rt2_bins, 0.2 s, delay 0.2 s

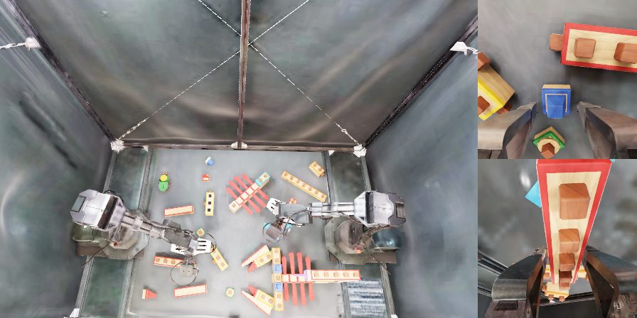R 96 -206 71, 22 -24 -95, 55 83 -8, 31. L -51 170 19, 2 -4 -100, 1 100 -4, 46. Camera -220 17 1235, 43 -1 -90, 2 -100 2

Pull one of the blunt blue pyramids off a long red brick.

0 130 128 120 130 124 131 255 128 128 128 128 128 127 80
